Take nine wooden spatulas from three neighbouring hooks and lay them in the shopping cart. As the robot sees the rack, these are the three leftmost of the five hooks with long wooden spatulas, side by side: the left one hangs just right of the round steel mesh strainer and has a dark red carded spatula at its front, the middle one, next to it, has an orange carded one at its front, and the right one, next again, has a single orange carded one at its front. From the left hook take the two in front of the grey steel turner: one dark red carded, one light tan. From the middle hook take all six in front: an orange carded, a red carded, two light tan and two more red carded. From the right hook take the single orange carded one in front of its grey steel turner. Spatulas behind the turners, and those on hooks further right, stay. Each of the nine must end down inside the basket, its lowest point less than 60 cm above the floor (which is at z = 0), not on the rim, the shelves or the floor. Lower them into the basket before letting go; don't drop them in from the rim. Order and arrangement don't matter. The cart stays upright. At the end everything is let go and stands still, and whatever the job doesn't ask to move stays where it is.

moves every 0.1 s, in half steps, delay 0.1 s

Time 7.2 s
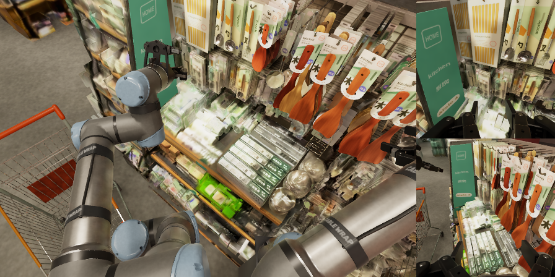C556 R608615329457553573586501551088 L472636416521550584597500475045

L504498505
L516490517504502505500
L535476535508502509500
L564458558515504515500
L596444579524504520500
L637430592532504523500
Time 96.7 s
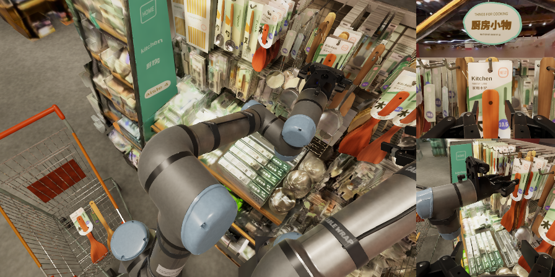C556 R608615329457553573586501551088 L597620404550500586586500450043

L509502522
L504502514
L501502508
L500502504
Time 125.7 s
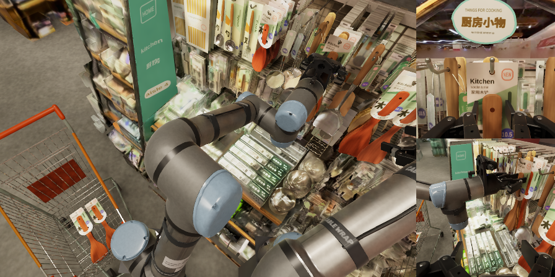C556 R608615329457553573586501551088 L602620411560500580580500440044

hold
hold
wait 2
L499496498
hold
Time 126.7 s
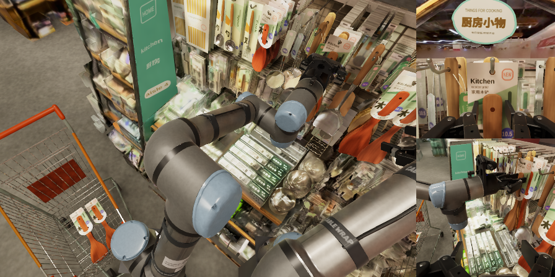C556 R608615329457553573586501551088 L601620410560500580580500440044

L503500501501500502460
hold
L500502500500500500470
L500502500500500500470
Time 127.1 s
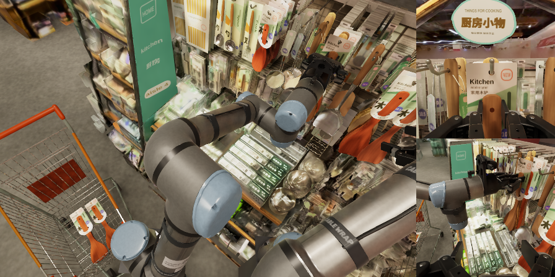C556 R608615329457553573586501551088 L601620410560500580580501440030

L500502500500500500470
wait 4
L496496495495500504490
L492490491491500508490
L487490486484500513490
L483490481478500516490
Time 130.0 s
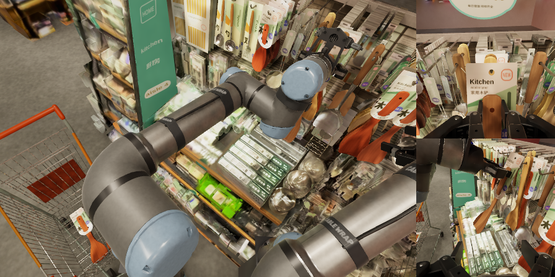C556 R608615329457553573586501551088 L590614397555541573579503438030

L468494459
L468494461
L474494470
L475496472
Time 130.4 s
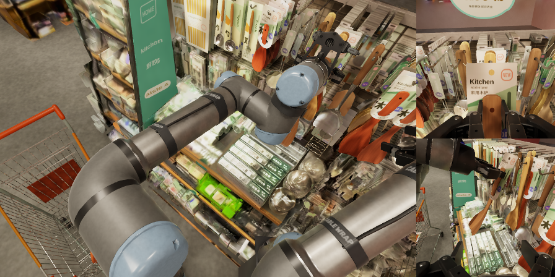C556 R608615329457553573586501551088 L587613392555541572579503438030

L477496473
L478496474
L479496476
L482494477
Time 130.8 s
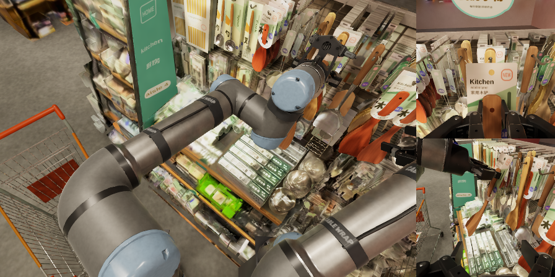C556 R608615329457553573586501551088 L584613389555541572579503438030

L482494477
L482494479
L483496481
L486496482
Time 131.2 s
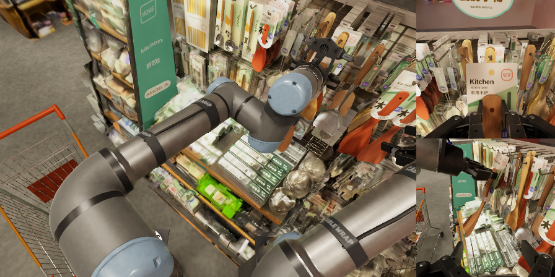C556 R608615329457553573586501551088 L582613387555541573579503438030

L487498484
L487496486
L488496488
L490496487
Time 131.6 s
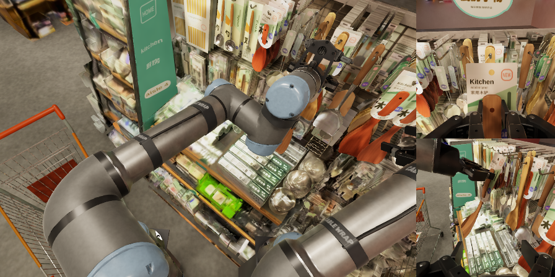C556 R608615329457553573586501551088 L580613385555541573579503438030

L491496489
L492498491
L492498491
L492498492
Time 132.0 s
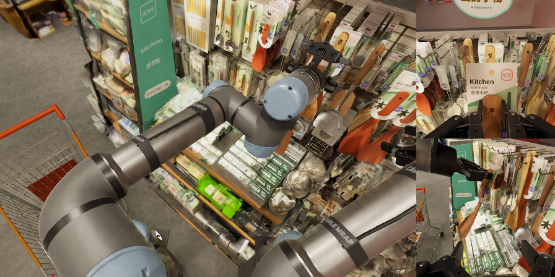C556 R608615329457553573586501551088 L579613384555541573579503438030

L492496492
L492496492
L494496492
L494498492
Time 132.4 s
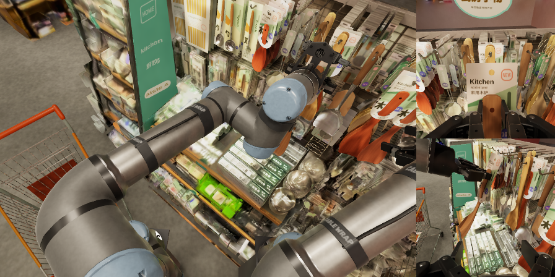C556 R608615329457553573586501551088 L579613383555541573579503438030

L494498492
L492498492
L492496492
L492496492
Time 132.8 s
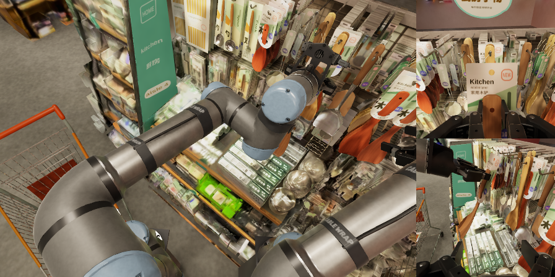C556 R608615329457553573586501551088 L578613382555541573579503438030

L495496493
L496496495
L496498495
L497498497
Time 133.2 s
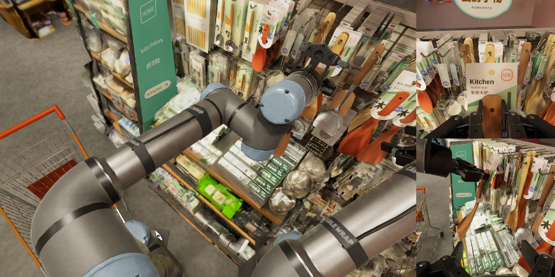C556 R608615329457553573586501551088 L577613381555541573579503438030

L497498497
hold
hold
hold
hold
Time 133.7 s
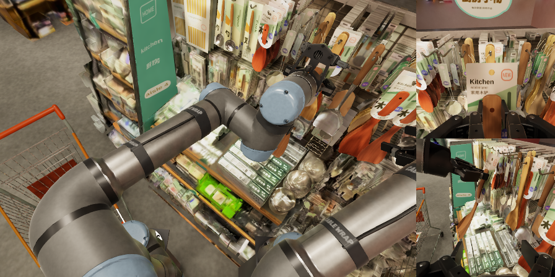C556 R608615329457553573586501551088 L577613381555541573579503438030

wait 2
L497504508
L486514528499496503490
L466530558496492506490
L439550598496484510490
L408574637492478517490
L374596673489470520490
L334618703487464525490
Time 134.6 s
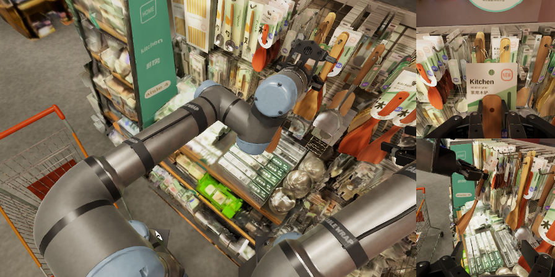C556 R608615329457553573586501551088 L571618391550544575582505443030

L359598664489470520490
L326612678485466521490
L368584628487476516490
L320604650484470520490
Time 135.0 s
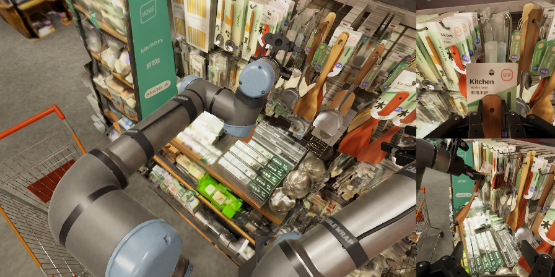C556 R608615329457553573586501551088 L553630413535552578588510454030

L266628669479462522490
L299608640482468519490
L242632651476462519490
L304600607482472514490
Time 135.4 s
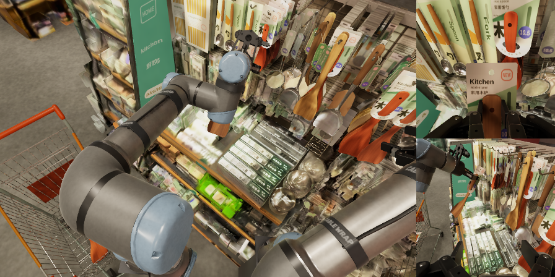C556 R608615329457553573586501551088 L529643431520560578593514465030

L243624616477464516490
L300596583481472512490
L230626586473464514490
L289598561478472509490
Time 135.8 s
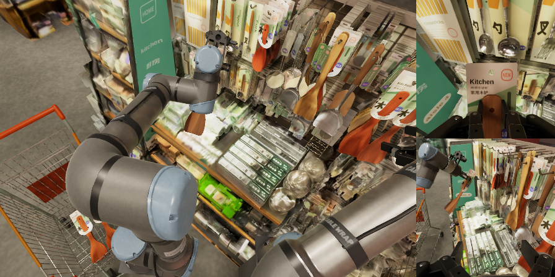C556 R608615329457553573586501551088 L502656444505567574596518477030

L217628560472464510490
L278600540479472507490
L206628529471462508490
L270600515478470505490
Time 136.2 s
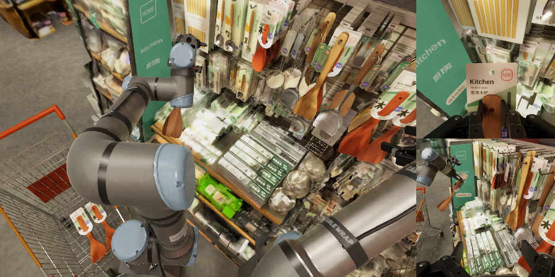C556 R608615329457553573586501551088 L473669452493574567597520488030

L203628496469462504490
L269600489477470501490
L206628462470462500490
L274598464476472499490
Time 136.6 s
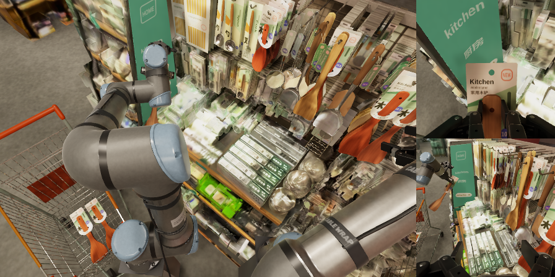C556 R608615329457553573586501551088 L441682453483580557598521500030

L214624430471464497490
L281596439477472497490
L227622401471464493490
L294594418478472494490
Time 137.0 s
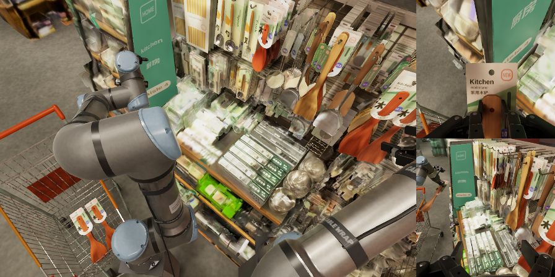C556 R608615329457553573586501551088 L414694448477586546597521509030

L249618374472464490490
L309590399479472492490
L272612353475464487490
L329586384480472489490
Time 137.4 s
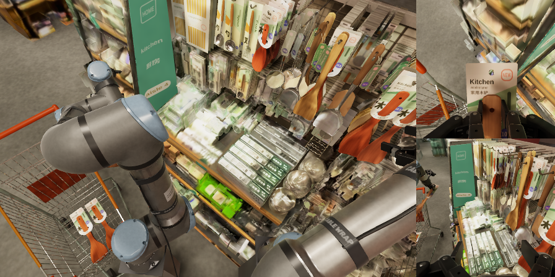C556 R608615329457553573586501551088 L383708435474591532596520521030

L299606338478466483490
L350582372484474487490
L325600329480468483490
L371576366486474487490
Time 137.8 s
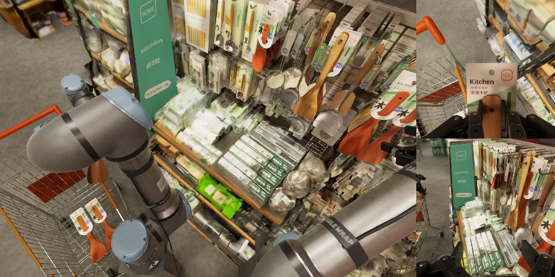C556 R608615329457553573586501551088 L361719418475595521593517532030

L353592323483468481490
L351602292484464477490
L380584325485470480490
L383590302486468478490
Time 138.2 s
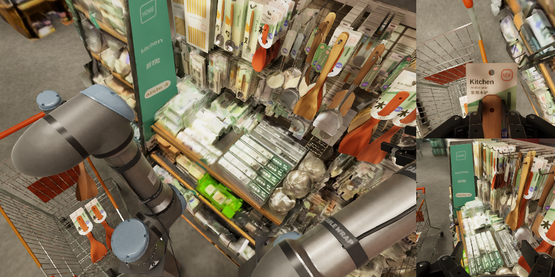C556 R608615329457553573586501551088 L343729398480597511589513543030

L395590293488466477490
L404592280489466474490
L428572326491472480490
L444568333494474481490
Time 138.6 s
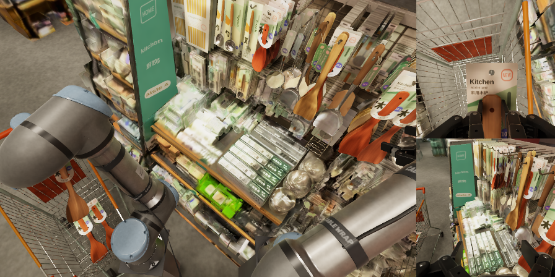C556 R608615329457553573586501551088 L330740374488599504584508554030

L457560347495476483490
L465556356497478482490
L474548376497480484490
L482536406499484487490
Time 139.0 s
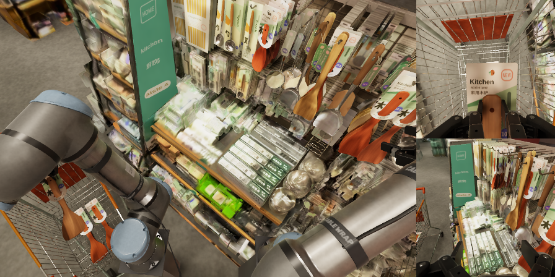C556 R608615329457553573586501551088 L324746357495600501579504562030

L489524439499490492490
L495516463500494496490
L498510481
L500506489
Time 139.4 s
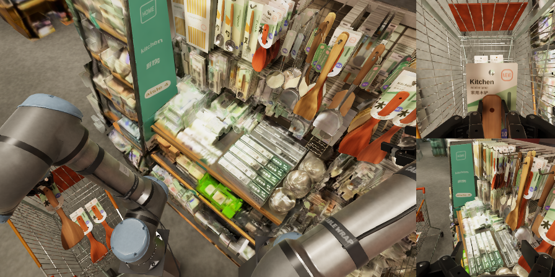C556 R608615329457553573586501551088 L322750347500600500575500566030

L500504496
L498502496
hold
hold
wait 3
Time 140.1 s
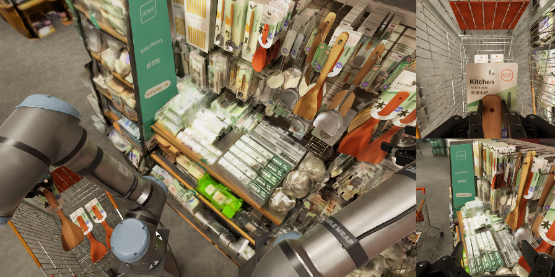C556 R608615329457553573586501551088 L322751345500600500574500567030

hold
L494508502
L482530503
L464566507497500499490
L442610507
L426660510497500497490
L419708508494500496490
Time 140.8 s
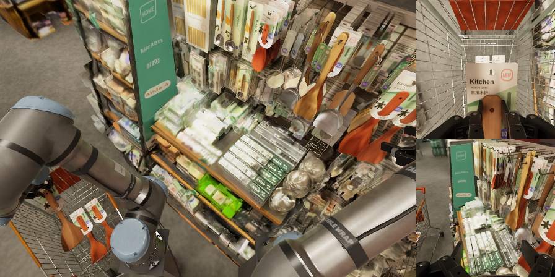C556 R608615329457553573586501551088 L318758346500600500574500567030

L420752506494500496490
L441706503496500495490
L454730500496500495490
L470752495496500495490
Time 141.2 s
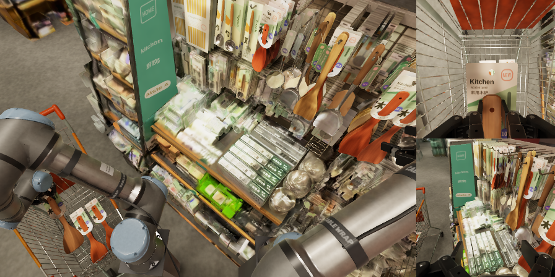C556 R608615329457553573586501551088 L308784347502600498574500567030

L482704494
L495730489496500495490
L512742486494500496490
L527756482494500496490
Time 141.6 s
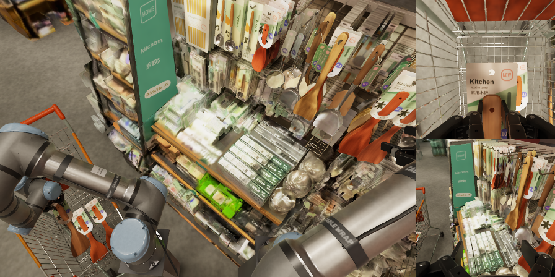C556 R608615329457553573586501551088 L306811346504600496574499567030

L526702485
L537690484
L538660486
L534628488
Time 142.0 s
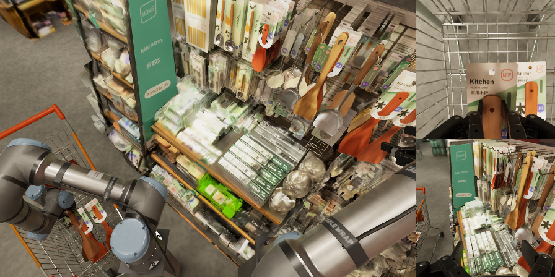C556 R608615329457553573586501551088 L309837344505600494574500567030

L525590492
L517554493
L509528496
L505514496
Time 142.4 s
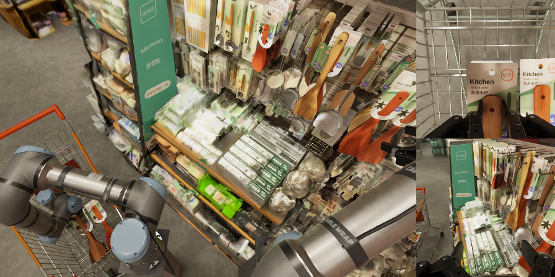C556 R608615329457553573586501551088 L312850343506600494574500567030

L501506497
hold
hold
hold
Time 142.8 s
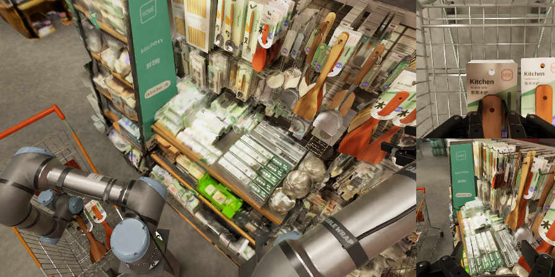C556 R608615329457553573586501551088 L312851343506600494574500567030

hold
L500500500499500498514
L500500500499500498514
L501500502499500498514
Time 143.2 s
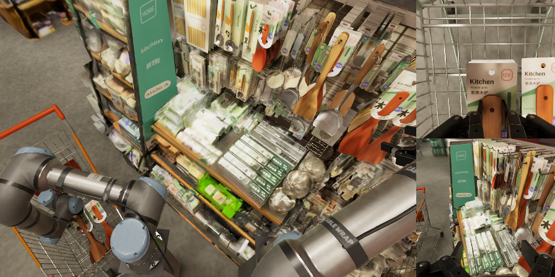C556 R608615329457553573586501551088 L312851343506600494574500567030

L501500502500500500514
L501500502500500500511
hold
hold
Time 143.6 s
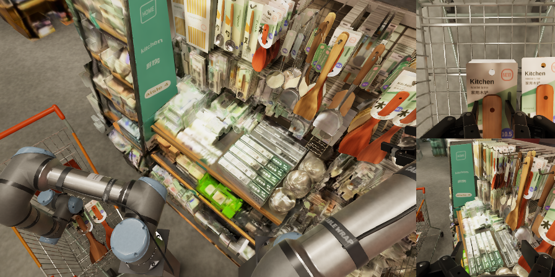C556 R608615329457553573586501551088 L312851343506600494574500567043

L497490503
L491460504
L483412505503500501500
L475356506503500503500
L475300506504500505500
L480254504507500506500
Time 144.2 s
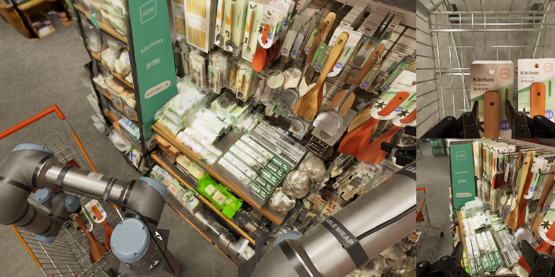C556 R608615329457553573586501551088 L311842344506600494574500567044

L487298501504500505500
L502274499506500504500
L522256495507500506500
L546230491507500506500
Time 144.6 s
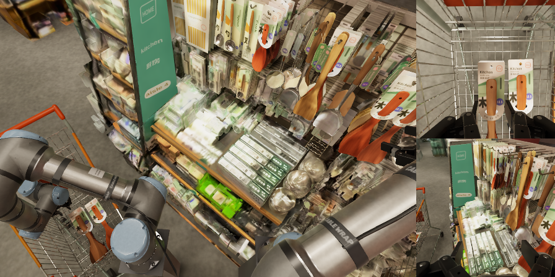C556 R608615329457553573586501551088 L309816344504600496574500567044

L544282490506500504500
L564280488507500506500
L581286485507500506500
L599286482507500506500
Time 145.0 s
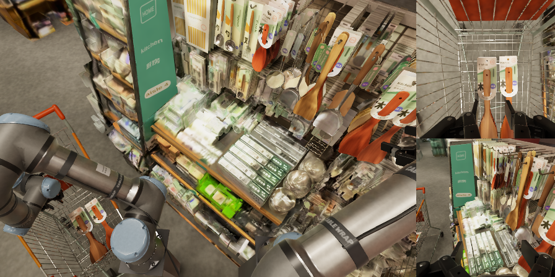C556 R608615329457553573586501551088 L314787344501600499575500567044

L611298479505500507500
L612324478504500505500
L602360480504500505500
L581400485
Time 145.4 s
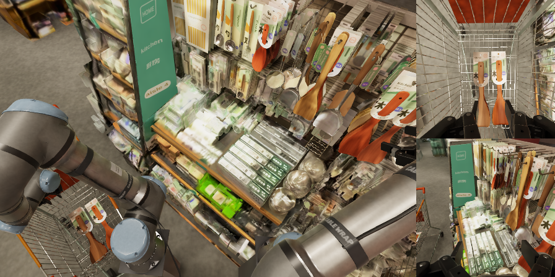C556 R608615329457553573586501551088 L326762342499600501575500567044

L554438490
L532466493
L516482496
L507492497
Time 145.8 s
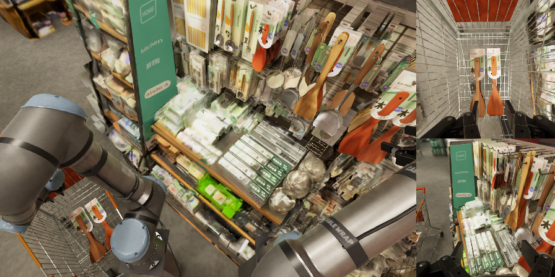C556 R608615329457553573586501551088 L334753340498600502575500567044

L501496497
hold
hold
hold
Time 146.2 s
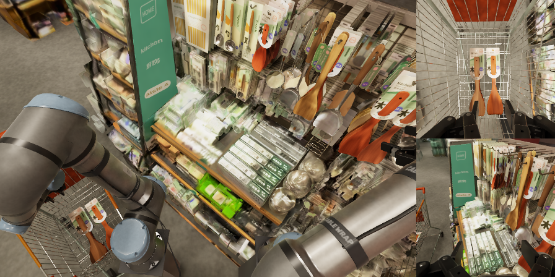C556 R608615329457553573586501551088 L335752340498600503575500567044

hold
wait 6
L502498506
L500492522502504504500
L499486548501508508500
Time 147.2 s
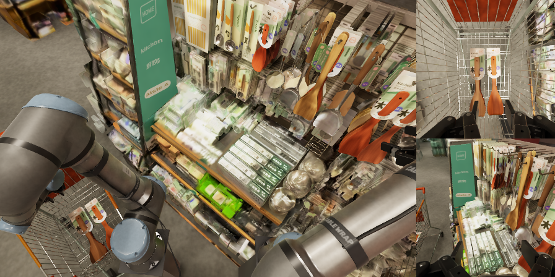C556 R608615329457553573586501551088 L334752340498600503575500567044

L498474581502514514500
L500462617504520520500
L506448656506526525500
L519434694509532531500
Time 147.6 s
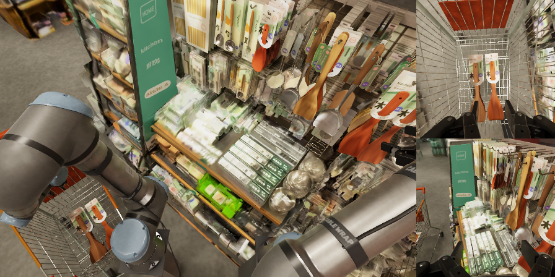C556 R608615329457553573586501551088 L334751346494600503577502564044

L537420730513536536500
L536434687512530528500
L560422712517532530500
L588408737522538532500
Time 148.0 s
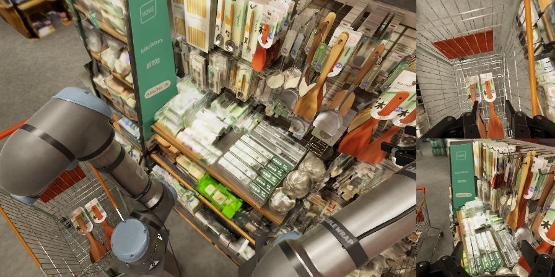C556 R608615329457553573586501551088 L337742372481598509585511552044

L578424693518530527500
L614404728523536529500
L593426667518526521500
L637404705525534524500
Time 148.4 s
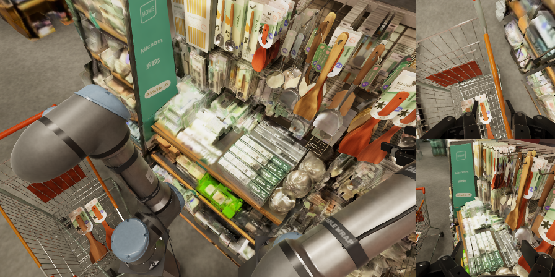C556 R608615329457553573586501551088 L346733398472594520589518541044

L610426656520526517500
L666400697529534522500
L633420650524528516500
L696392686532536519500
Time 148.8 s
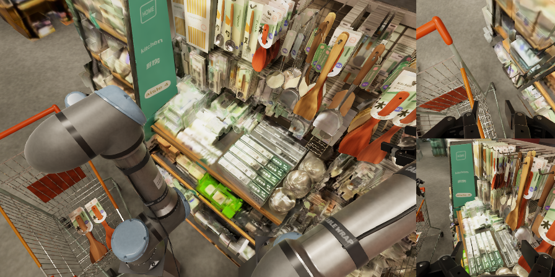C556 R608615329457553573586501551088 L361723419467589533592522532044

L658414641525528513500
L729384670535538516500
L682408627528530510500
L758378647537538510500
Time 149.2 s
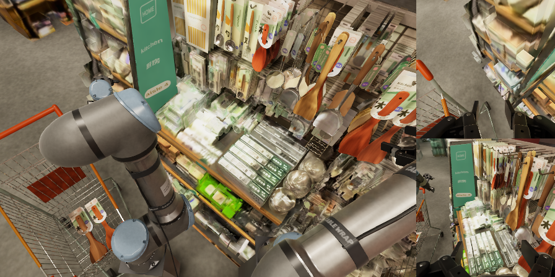C556 R608615329457553573586501551088 L382712439467582547594525522044

L705404609529530507500
L783372619539538505500
L723400585532530504500
L802368587539540501500
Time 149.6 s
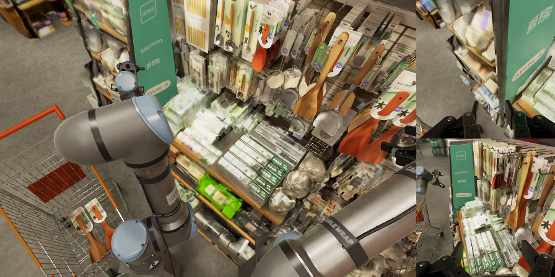C556 R608615329457553573586501551088 L410699454472573563596527512044

L736398560532530499500
L813366552540540496500
L744396533531532496500
L819366514540540492500
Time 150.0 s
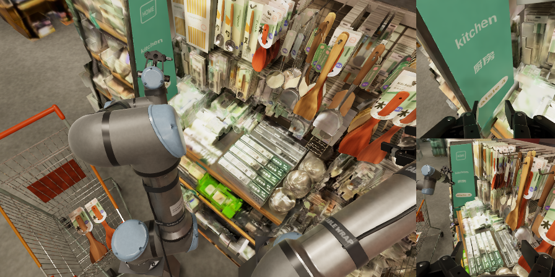C556 R608615329457553573586501551088 L442685463482563576597526502044

L747394504530532494500
L816366477538540488500
L744396475528532490500
L806368442534540483500
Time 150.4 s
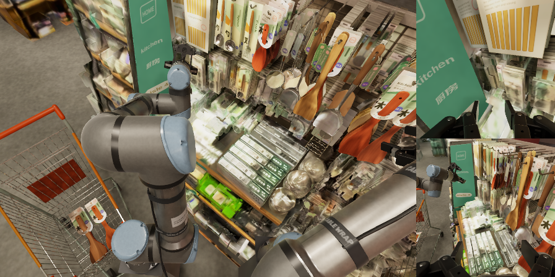C556 R608615329457553573586501551088 L476672465496551586597523491044

L733398449527530486500
L789372412533540480500
L719400427524530485500
L767376387530538479500
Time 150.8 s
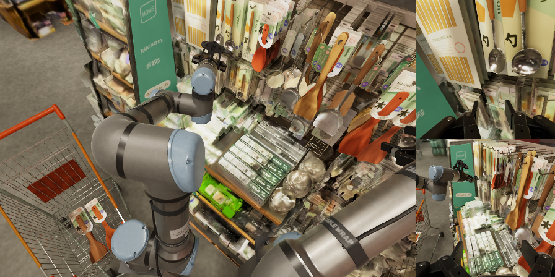C556 R608615329457553573586501551088 L508658458512540591596519479044

L702404408522530484500
L742382369525536476500
L681410395518528481500
L715390356522534475500
